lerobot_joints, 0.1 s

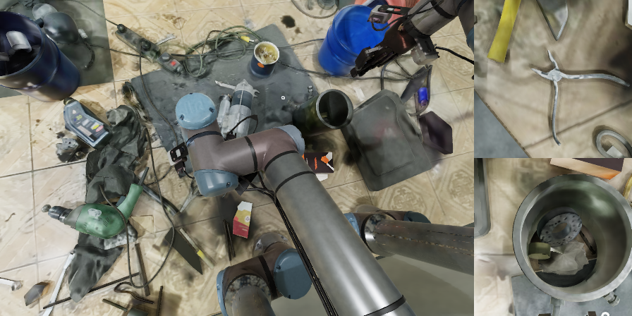R joints 77 -89 95 -93 -82 -13, 513 -148 284, 0 14 -99, -1 99 14, 25. L joints 93 -93 122 -109 -90 -62, 368 362 123, -15 0 -99, -90 41 14, 25. Camera 246 367 781, 17 -16 -97, -25 -96 11
{"right_j1.pos": 76.9, "right_j2.pos": -89.0, "right_j3.pos": 94.6, "right_j4.pos": -93.2, "right_j5.pos": -82.1, "right_j6.pos": -12.8, "right_grip.pos": 29, "left_j1.pos": 93.3, "left_j2.pos": -93.3, "left_j3.pos": 122.0, "left_j4.pos": -109.4, "left_j5.pos": -89.9, "left_j6.pos": -62.1, "left_grip.pos": 28}

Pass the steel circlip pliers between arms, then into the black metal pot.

{"right_j1.pos": 76.8, "right_j2.pos": -88.9, "right_j3.pos": 94.6, "right_j4.pos": -93.2, "right_j5.pos": -82.1, "right_j6.pos": -12.9, "right_grip.pos": 28, "left_j1.pos": 93.1, "left_j2.pos": -93.5, "left_j3.pos": 123.8, "left_j4.pos": -111.6, "left_j5.pos": -90.0, "left_j6.pos": -62.6, "left_grip.pos": 29}
